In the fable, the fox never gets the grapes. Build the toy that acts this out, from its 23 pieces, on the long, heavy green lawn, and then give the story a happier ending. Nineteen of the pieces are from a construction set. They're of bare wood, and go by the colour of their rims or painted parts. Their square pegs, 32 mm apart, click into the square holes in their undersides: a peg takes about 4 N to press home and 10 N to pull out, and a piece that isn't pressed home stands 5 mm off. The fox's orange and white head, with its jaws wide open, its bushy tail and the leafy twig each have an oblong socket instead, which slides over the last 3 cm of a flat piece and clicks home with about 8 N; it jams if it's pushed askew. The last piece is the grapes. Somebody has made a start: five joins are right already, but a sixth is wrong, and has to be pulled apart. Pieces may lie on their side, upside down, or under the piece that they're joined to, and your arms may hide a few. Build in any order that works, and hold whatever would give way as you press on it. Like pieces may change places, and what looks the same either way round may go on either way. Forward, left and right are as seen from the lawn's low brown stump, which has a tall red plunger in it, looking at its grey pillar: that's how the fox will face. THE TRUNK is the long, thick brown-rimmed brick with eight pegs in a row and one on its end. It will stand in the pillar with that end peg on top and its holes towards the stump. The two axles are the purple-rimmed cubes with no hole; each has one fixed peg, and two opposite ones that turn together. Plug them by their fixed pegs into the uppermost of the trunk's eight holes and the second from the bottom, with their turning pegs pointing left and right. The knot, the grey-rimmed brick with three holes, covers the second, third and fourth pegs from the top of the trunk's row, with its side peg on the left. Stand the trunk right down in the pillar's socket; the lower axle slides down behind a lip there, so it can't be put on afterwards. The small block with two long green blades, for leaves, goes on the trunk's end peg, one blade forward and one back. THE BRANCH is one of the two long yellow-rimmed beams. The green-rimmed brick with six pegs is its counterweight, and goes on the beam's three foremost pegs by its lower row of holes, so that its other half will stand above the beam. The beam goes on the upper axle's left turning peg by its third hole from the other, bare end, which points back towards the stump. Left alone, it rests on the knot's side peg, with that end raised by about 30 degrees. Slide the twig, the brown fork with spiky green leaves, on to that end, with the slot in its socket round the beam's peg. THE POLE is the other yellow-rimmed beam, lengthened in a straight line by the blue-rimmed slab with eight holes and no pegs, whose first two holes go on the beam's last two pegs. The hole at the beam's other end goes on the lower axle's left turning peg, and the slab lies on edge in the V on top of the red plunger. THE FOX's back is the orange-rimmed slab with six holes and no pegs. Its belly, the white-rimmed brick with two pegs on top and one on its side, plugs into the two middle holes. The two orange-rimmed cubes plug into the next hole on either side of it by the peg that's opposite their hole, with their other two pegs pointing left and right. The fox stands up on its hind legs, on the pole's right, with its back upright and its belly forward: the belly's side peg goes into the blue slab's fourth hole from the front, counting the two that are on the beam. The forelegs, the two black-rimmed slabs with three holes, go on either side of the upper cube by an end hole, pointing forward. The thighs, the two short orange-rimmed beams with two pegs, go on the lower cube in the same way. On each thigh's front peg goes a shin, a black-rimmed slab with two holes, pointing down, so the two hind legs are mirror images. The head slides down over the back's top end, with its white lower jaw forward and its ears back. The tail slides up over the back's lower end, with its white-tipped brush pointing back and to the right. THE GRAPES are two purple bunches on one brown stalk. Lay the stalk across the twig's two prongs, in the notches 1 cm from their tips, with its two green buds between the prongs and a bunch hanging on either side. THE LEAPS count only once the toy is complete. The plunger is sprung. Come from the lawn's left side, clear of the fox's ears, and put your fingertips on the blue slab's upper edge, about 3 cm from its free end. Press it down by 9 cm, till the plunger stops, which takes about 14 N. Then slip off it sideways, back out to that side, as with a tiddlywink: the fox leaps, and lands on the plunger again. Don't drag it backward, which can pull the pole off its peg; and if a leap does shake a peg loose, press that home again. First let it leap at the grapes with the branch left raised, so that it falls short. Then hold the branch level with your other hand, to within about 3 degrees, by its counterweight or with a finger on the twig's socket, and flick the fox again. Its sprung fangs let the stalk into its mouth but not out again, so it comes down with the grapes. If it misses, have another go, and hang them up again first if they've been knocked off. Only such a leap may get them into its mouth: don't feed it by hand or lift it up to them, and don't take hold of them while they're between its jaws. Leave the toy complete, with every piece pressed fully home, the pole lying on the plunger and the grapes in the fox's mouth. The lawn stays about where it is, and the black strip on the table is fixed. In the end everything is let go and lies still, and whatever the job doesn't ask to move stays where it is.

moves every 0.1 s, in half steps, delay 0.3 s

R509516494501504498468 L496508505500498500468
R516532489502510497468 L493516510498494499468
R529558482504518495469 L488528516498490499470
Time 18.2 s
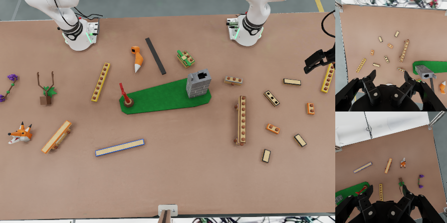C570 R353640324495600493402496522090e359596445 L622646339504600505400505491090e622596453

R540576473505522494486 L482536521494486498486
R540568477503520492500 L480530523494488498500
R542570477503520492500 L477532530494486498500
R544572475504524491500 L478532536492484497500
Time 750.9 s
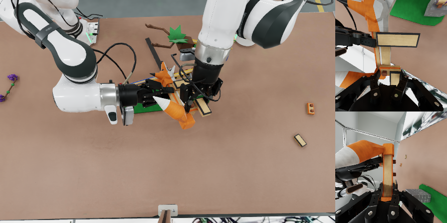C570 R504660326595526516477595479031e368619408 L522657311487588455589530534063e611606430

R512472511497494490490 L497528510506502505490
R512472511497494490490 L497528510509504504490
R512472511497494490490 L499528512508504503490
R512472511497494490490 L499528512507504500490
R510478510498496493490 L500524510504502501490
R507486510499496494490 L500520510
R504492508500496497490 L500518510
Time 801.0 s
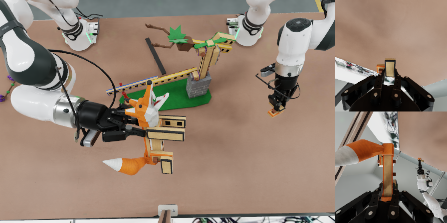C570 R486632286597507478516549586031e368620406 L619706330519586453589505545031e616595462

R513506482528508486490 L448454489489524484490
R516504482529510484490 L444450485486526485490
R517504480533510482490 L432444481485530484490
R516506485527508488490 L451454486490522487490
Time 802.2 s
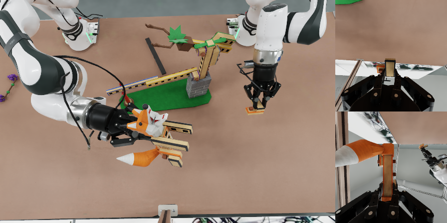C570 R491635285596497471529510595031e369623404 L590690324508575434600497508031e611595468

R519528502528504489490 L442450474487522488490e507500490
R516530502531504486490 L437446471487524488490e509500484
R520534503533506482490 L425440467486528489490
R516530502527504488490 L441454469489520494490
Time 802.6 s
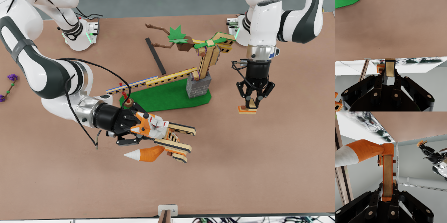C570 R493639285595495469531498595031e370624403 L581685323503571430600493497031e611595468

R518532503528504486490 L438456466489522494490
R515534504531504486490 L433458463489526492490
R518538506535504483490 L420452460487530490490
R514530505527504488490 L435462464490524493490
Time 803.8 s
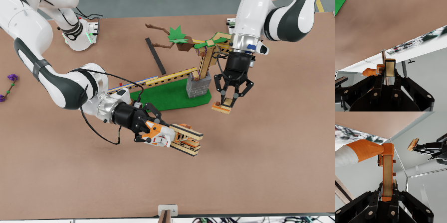C570 R502652290591488461530455584031e370629399 L551667317481558421589476462031e612595462

R511534508524502488490 L449468455489520494490
R511532508521502488490e500512493 L456476455491516496490
R510530507520502490490e502510494 L463482455492512497490
R510526507517502490490 L469484457494508501490
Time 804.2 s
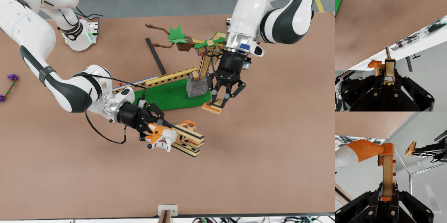C570 R504656291590487459528444578031e370631398 L542663315474555420584472454031e613596457

R510520507512500494490 L477484460496506502490
R511516508510500493490 L483486462
R511516508510500493490 L485490464
R514516508512500491490 L486492462
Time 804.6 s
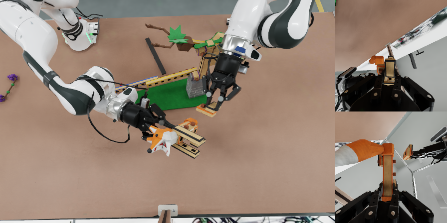C570 R505660292589487456526435572031e370632397 L537662312470553421580469448031e615597451

R516518509510500493490 L486494462
R514514508508500493490 L488490466
R512510507505500494490 L491488468
R511506506 L497484470496496502490
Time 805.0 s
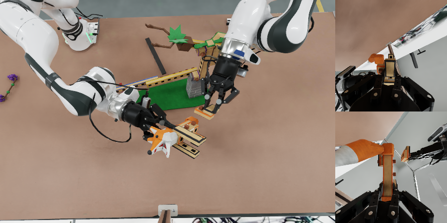C570 R505662292588487455525432568031e370633397 L535663310468553422578469447031e616598448

R509504504 L500482473494496501490
R509502504 L500482473494496501490
R509502504 L502482474496494502490
R508502503 L502482474497494500490
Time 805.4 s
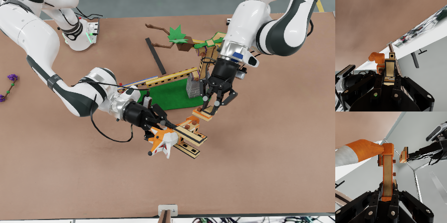C570 R506663293588487454524429567031e370633397 L534664309467553422578469446031e617598445

R506504502 L502482474497494500490
L502482474497494500490
L502482474497494500490
L502484474497494500490
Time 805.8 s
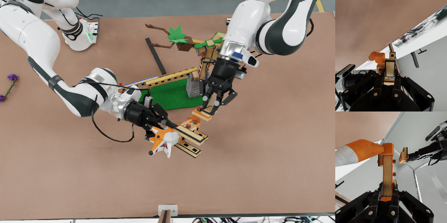C570 R507663293588486455523429567031e371634396 L534664309466552422578469446031e617598445

L502484474497494500490
L500486477
L500490480
L500492483
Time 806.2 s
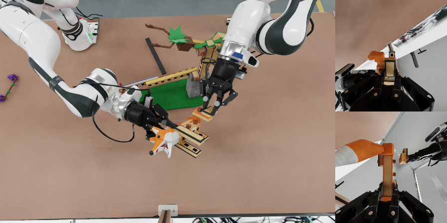C570 R507664293588486455523429567031e371634396 L534663309467552421578468446031e617599445

L500492483
L500490483
L500490483
L500490483
L499490484
L499490484
L499490484
L502492484
L502492484
L502492484
L502492484
L502492484
L501492486
L497494490
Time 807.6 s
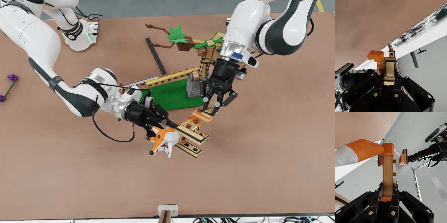C570 R507663293588486455523429567031e371634396 L534663308468552421579468447031e617599445

L496496495
hold
hold
hold
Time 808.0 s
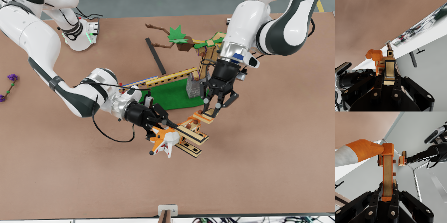C570 R507663293588486455523429567031e371634396 L534662306468552420579468448031e617599444

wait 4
L497504498
L494508495499502502490
L491510496
L490510493499504502490
L493506492
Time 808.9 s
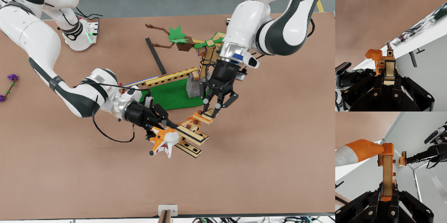C570 R507663293588486455523429567031e371634396 L534662306469551420579468448031e617599443

L496504495
L498502496
hold
hold
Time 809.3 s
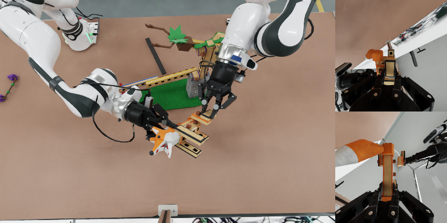C570 R507663293588486455523429567031e371634396 L533663305467551420579468447031e617600441

hold
hold
hold
L501502498503502500490
L500502497
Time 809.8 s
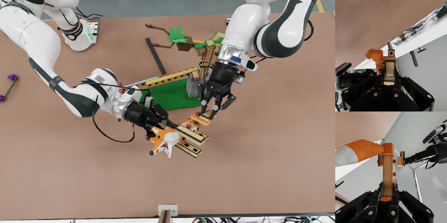C570 R507663293588486455523429567031e371634396 L532663305467551420579468447031e618600441

hold
hold
hold
hold
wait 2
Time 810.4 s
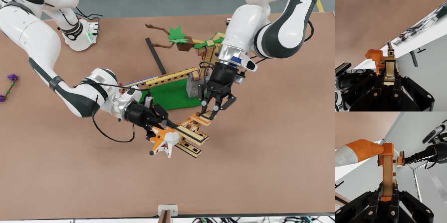C570 R507663293588486455523429567031e371634396 L532663305467551420579468447031e618600440

L498502503
L498502503
L498504503
L498502503
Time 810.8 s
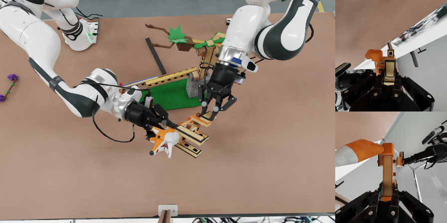C570 R507663293588486455523429567031e371634396 L532663304467551421579468447031e618600440

L498502503
L498502503
L498500503
L498500503
L498500503
L498500503
L498500503
L498500503
L498500503
L498500503
L498500503
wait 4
L500502500
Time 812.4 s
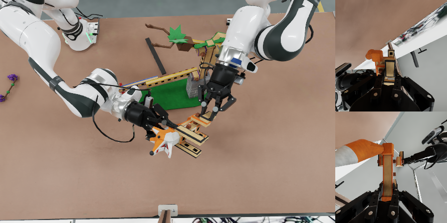C570 R507663293588486455523429567031e371634396 L532664304466552421578469446031e618601439

L500504500
hold
hold
hold
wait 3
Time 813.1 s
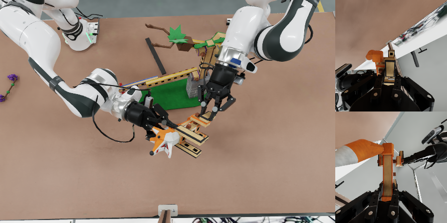C570 R507663293588486455523429567031e371634396 L532664304466552421578468446031e618601439

hold
L500496497
L501496496
L501496496
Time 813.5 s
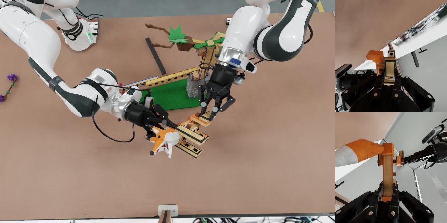C570 R507663293588486455523429567031e371634396 L532665304466552421578469446031e618601439

L501496496
L501496496
L501496496
L501496496
L501498496
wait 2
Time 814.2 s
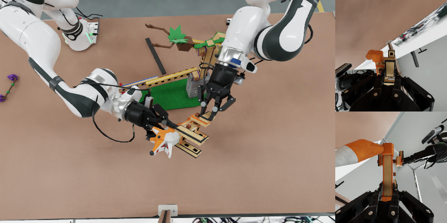C570 R507663293588486455523429567031e371634396 L532664304466552421578469446031e618601439

hold
L501502496
L501504496
L501504496
L501504496
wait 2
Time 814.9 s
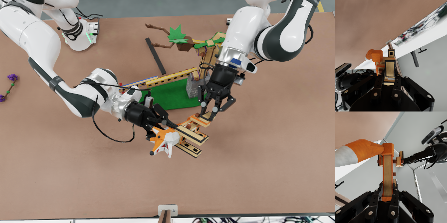C570 R507663293588486455523429567031e371634396 L532664304466551421578469446031e618601439

hold
hold
hold
hold
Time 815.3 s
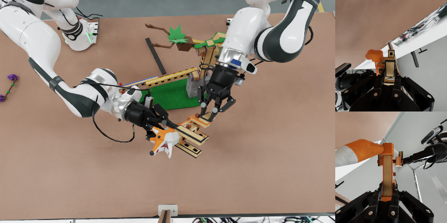C570 R507663293588486455523429567031e371634396 L532665304466552421578469446031e618601438

L501502496
L501502496
hold
hold
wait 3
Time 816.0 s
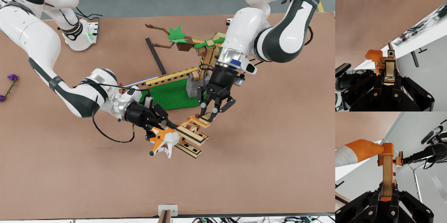C570 R507664293588486454523429566031e371634396 L532665303466551421578469446031e618601438

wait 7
L500502500
L501504498
L501504498
hold
hold
hold
hold
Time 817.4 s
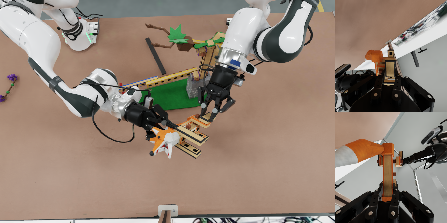C570 R507664293588486454523429566031e371634396 L532665303466551421578468446031e618601438

hold
R496500499 L499496502
R496500499 L499496502
R496500499
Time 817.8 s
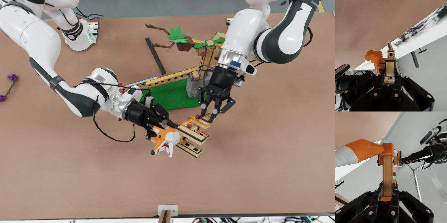C570 R507663293588486455523429567031e371634396 L532666303467552421578468446031e618601438

R496500499
R496500499
R496500499
R496502499
R497500500 L498500499500498500490
R499498502 L497504498500496500490
R501492506501498498490 L498508496497496500490
R504488508501498496490 L499514494496498499490
R508482513502496494490 L503518492497502500490
R511476518500494493490 L504522491500504503490
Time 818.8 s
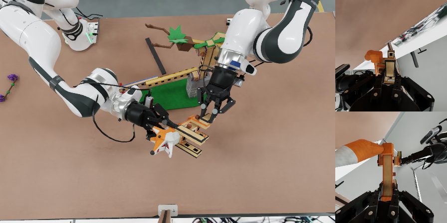C570 R507663293588486455523429567031e371634396 L532665303467551421579469447031e618601437

R510476517500494493490 L504522491506504502490
R509478514500494493490 L504520491509504502490
R509480514502496494490 L503518492510502500490
R511480516502494494490 L504518495510500497490
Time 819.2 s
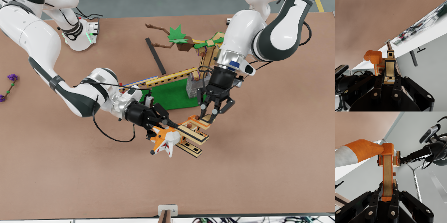C570 R507663293588486455523429567031e371634396 L532666302467549419579468448031e618602437

R511480518502494494490 L504518498507496498490
R513482520502494494490 L506520502504492495490
R513482520502494494490 L506520502501492498490
R513480520502494494490 L508520503498494499490
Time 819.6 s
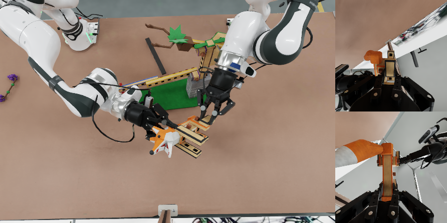C570 R507662293588485455523429567031e371634396 L532666301466551421579469447031e618602436

R514480521500494493490 L508520503499498502490
R514480521500494493490 L509520502500500503490
R514478521500494493490 L509518502504502501490
R514478521500494493490 L507516500507502498490
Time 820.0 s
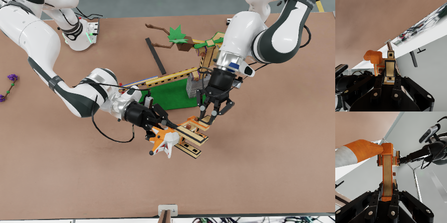C570 R507663293588486454523429567031e371634396 L531666301467550420580469448031e618602436

R512484517501496496490 L506512502505502496490
R509490514 L505510504505502496490
R506494512501496498490 L504510505
R504500508500498500490 L504506505
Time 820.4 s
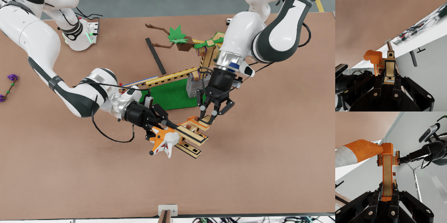C570 R507663293588485454523429567031e371634396 L531666301467549419580469449031e618602436

R502504507 L502504507503502500490
R501506506 L502504507
R501506506 L502504507
R501506506 L502504507
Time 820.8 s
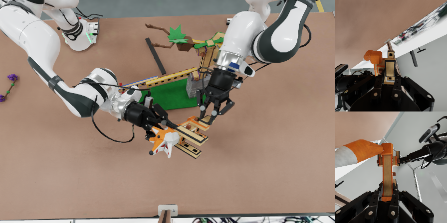C570 R507662293588485454523429567031e371634396 L531666301467549420580469448031e618602436

R501506506 L502504507
R501506506 L502504507
R501506506 L502504507
R501506506 L502504507
R501506506 L502504507
R502504504 L502502507
R500502503 L502500507
L502498504
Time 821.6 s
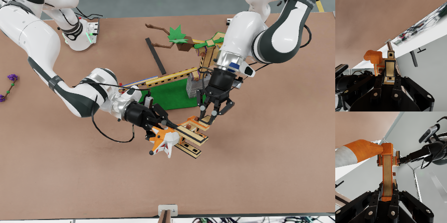C570 R507663293588486454523429567031e371634396 L531666301467550420580469448031e618602436

L502498504
L502498504
L502498504
L502498504
L502498504
L502498504
L502498504
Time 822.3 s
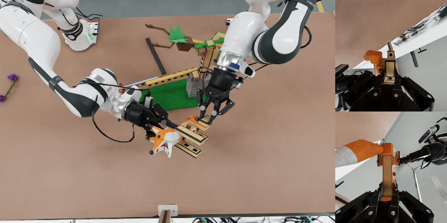C570 R507663293588486455523429567031e371634396 L531667302466550420579469447031e618602436

L505496504500500500514
L507496500500500500509
L508496499500500500509
L507496500
